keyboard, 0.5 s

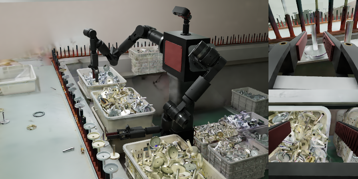R -296 711 2148, 2 100 2, -34 -1 94, 86. L -154 881 1586, -97 1 -26, -26 12 96, 34. Camera 935, 0 34 94, 100 0 0

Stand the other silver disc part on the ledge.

L> s1 k19 l6
